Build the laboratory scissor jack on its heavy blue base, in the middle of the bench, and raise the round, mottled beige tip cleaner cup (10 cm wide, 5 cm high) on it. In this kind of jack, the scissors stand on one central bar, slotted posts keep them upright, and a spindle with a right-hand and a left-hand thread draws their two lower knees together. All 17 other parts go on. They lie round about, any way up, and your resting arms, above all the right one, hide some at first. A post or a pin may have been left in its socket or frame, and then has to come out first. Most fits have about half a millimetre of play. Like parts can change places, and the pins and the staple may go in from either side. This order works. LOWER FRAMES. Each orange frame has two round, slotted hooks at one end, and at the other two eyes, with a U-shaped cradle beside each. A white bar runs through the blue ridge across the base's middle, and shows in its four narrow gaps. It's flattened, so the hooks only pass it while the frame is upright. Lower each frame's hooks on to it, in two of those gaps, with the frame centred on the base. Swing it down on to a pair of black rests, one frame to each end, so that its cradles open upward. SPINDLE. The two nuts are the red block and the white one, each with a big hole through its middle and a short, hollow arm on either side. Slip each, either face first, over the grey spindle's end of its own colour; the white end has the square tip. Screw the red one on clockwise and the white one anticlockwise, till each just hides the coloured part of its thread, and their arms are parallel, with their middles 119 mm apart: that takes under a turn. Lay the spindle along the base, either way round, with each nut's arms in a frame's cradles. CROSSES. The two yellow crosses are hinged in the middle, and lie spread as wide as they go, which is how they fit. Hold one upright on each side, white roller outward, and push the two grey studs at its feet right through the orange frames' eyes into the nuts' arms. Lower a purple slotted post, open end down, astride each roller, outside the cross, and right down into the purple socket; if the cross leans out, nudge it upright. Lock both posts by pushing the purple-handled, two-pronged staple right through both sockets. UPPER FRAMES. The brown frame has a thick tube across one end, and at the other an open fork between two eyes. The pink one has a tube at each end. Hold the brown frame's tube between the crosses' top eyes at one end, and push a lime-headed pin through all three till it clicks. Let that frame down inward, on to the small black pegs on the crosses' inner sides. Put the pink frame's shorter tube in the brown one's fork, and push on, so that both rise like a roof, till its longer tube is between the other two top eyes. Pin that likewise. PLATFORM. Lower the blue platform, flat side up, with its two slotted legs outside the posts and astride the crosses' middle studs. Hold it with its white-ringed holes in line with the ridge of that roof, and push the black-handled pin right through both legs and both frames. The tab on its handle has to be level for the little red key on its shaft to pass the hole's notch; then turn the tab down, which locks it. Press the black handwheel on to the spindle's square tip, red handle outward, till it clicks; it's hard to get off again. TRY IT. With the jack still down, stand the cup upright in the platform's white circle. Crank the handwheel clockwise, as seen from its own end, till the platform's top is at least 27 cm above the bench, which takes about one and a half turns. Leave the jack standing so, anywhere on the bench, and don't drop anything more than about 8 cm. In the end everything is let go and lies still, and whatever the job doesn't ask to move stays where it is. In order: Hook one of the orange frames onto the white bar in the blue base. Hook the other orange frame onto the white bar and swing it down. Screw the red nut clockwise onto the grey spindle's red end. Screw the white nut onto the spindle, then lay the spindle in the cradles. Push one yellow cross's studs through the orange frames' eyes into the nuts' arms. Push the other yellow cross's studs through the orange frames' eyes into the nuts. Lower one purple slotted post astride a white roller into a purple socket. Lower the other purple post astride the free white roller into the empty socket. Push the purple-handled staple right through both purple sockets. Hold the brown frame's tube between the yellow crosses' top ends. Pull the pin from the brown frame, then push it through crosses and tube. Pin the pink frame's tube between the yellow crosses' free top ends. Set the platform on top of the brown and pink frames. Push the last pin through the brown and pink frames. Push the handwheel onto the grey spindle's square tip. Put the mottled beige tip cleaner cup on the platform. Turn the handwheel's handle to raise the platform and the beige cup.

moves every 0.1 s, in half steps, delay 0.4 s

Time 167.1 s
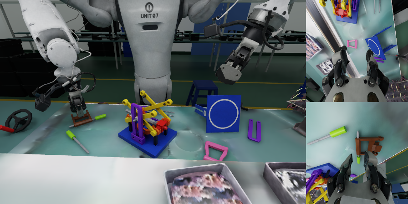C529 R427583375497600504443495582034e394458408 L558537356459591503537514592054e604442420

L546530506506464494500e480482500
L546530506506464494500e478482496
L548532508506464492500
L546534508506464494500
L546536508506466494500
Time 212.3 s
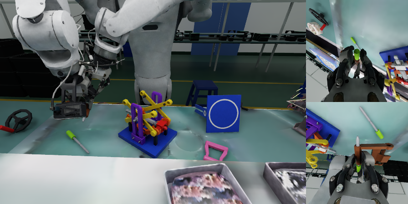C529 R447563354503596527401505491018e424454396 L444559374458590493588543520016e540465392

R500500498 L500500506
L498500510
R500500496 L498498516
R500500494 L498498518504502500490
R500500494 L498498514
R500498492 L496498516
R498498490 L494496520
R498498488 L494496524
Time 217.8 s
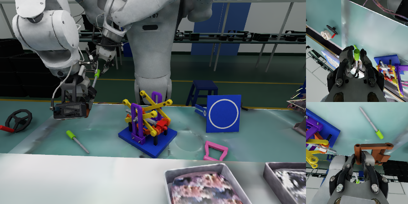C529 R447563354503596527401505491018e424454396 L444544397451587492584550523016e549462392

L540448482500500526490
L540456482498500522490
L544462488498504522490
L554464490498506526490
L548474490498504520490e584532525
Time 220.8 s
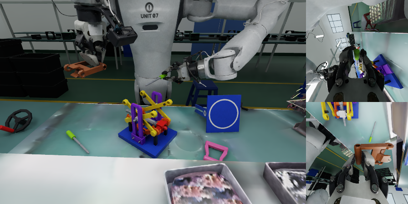C529 R460526359492599509447504415018e428431414 L515554410411528537524596485016e622490426

R522488508494466496490
R522492508494464496490
R522496508494464496490
R524500510494464496490
R524504510494464496490
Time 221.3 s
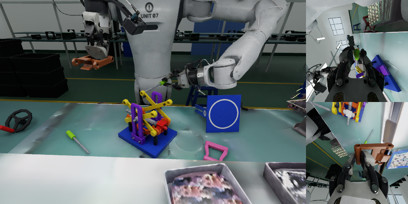C529 R465522360492600502477500403018e426428417 L514558406412528539524596484016e619492422

R524506510494464496490
R524512510496464496490
R524516512496464496490e470522482
R524520512496464496490e466526480
R526524514498464494490
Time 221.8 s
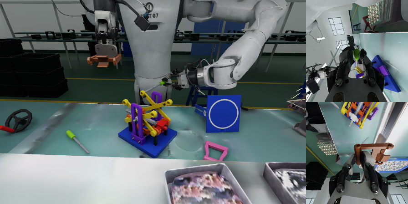C529 R471523362495600493510494401018e423429417 L514558407412528540523596485016e619493422

R524528514496464496490
R524532512496464496490
R524536514498464496490
R524538514498464496490
R524542516496464496490
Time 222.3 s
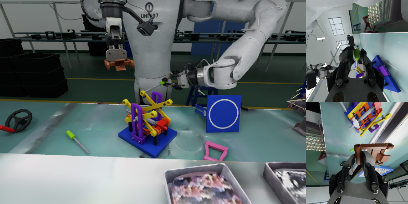C529 R476528363500599487541488410018e416434413 L514558407412528540523596485016e619493422

R524546516496464496490
R522552516498468496490
R518548514500474498490
R514542512500480498490e510512488
R510528508500488498490e514496496
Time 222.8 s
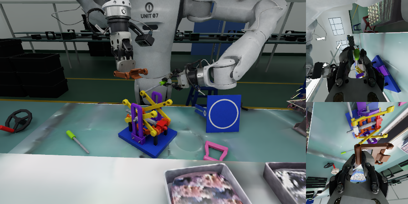C529 R481538365508598483568483429018e412442408 L514558407412528540523596485016e619493422

R502522504
R504520500
R504520500
R502516500502498500490e520488500
R502514500e522484502
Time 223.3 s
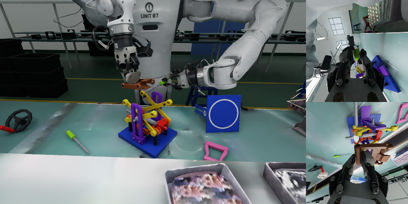C529 R485546367512598483578481440018e412447404 L514558407412528540523596485016e619493422

R498512496
R502514498
R502514500
R500508500e512492500
Re510490504
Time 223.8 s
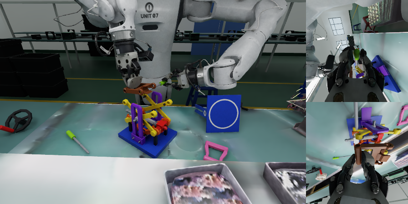C529 R485550366512598484578481441018e415447403 L514558407412528540523596485016e619493422

hold
hold
hold
R504504498 L502500500498498502490
R506508498502500502490 L504500500498496502490
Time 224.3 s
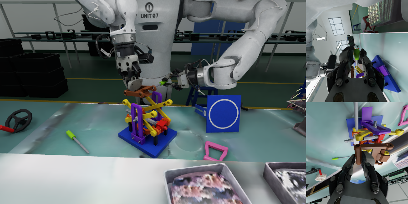C529 R486552366512598484578481441018e417446402 L514558407412528540523596485016e619493422

R504508500 L504502502
R502506500
R502504500e514488504
R502508500e518486504
R500510498
R500512498
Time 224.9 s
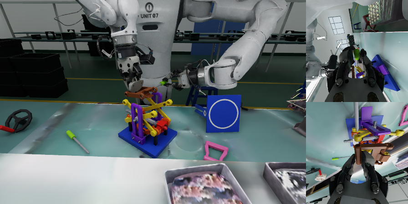C529 R486553366511598485578482441018e419446402 L514558406412527538523596485016e619493423

R502514500
R502510500
R500510500
R500512498e514496500
R500514498e516496498
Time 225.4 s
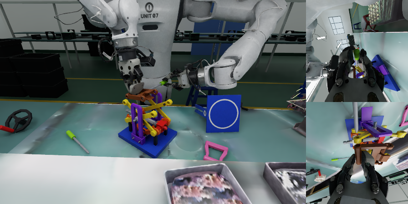C529 R487555366511598485578482441018e421446401 L514558407412527538523596484016e619493423

R500512498
R502510498
R500506500
hold
hold
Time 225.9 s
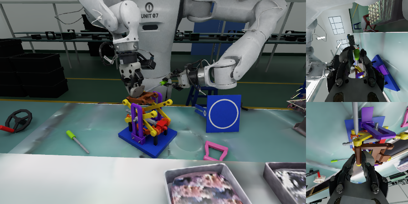C529 R487558365511598485578482441018e423446401 L514558407412527538523596484016e619493423

hold
R498502502 L498500496
R498502502 L496500492
L494500488
L492500488
L492500486
L492500486
L494500488
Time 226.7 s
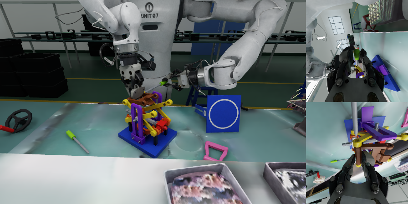C529 R488559365511598485579482441018e424446400 L514559406412527538523596485016e619493423

L494498488
L492498488
L492500486
L492500486
L494500488
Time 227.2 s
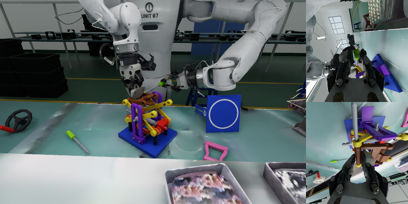C529 R487559365511598485579482441018e424446400 L512559404411527538522596485016e617494421

L494500488
Re508492504 L494500488
Re508490504 L492500486
L492500486
L494500488
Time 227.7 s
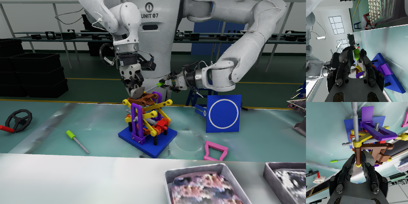C529 R487559365511598485578482441018e424446400 L510558402411527538522596484016e616494419

R502502504 L494500488
R502502504 L492500484
R502502504 L492500482
R502502504 L492500482
L494500486
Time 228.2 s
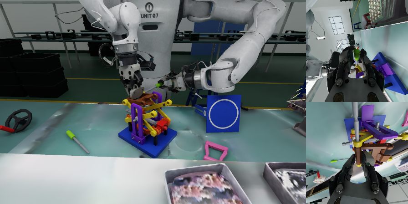C529 R487559365511598485578482441018e425445401 L509559400412527539522596485016e615495417

L498500492
L500500494
L500500494
L500500494
L500500494
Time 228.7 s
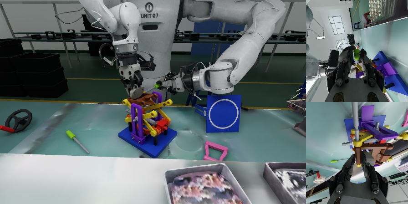C529 R487559365511598485578482441018e425445401 L507559398412527538522596484016e613495415

L500500496
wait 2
R502502502500498500490 L496500492
R502502504 L492500486
R502502504 L490500482
R502502504 L488500482
R504502504 L488500482
R504502504 L490500482
R504502504 L490500484
R504502506 L488500482
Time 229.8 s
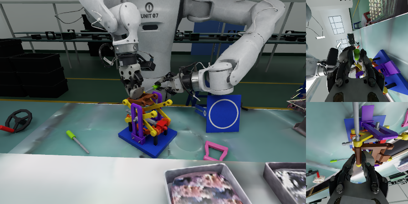C529 R487559365511598485579482441018e425445401 L505558394412527538523596485016e611496413

R506502508 L488500482
R506502510502498498490 L488500482
R508502510 L484500476
R500500500500500500490 L500500500500500500490
L500500500500500500490
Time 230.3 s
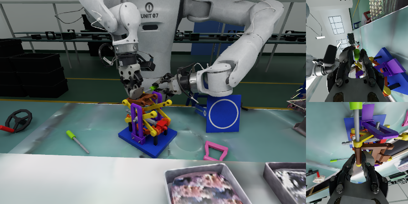C529 R487559364511598484579482441018e425445401 L503558392412527539523596484016e609496411

hold
hold
hold
hold
L494498492
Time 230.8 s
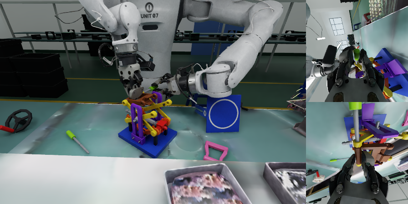C529 R486559364510598484579482441018e424445401 L502558392413527541522596484016e607497410

R504500504 L490496486
R504500506 L486494480498496502490
R506500508 L486494478498494502490
R506502510502498498490 L484494472498494502490
R500500500500500500490 L500500500500500500490
R500500500 L500500500
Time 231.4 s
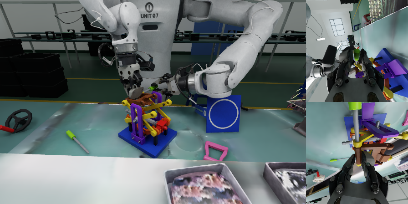C529 R486558364510598483579482441018e424445401 L502558391414527542522596484016e607497409

hold
hold
hold
R502500500500500500514 L498500498500500500514
R502500500500500500510 L498500498500500500510
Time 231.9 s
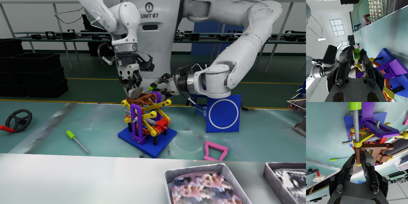C529 R486558364510598483579482441018e425445401 L501558391414527543522596484016e606497408

R500500500500500500507 L498500498500500500507
L498498504
L498498504
hold
hold
hold
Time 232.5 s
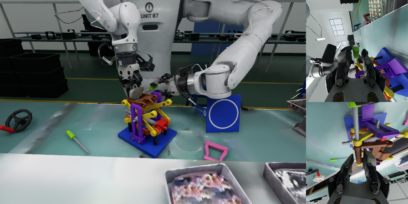C529 R486558364510598483579482441027e425445401 L501559390413527542523596484025e606497408

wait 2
R502500502500498500500 L502500504
L504500510498500500500
R502500504 L504500506
R502500504 L504502502
R502500502500498500473 L502502500500500500474
R502500502500498500473 L502502500500500500474
R502500502500498500483 L502502500500500500484
R502500502500498500483 L502502500500500500484
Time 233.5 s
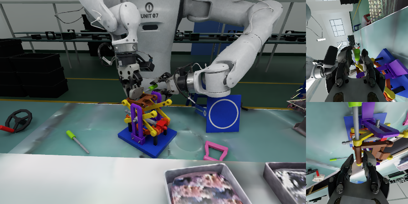C529 R486558364510598483579482442027e425445401 L501558392414527542522596484025e607497409

R502500502500500500483 L502502500500500500484
hold
hold
hold
hold
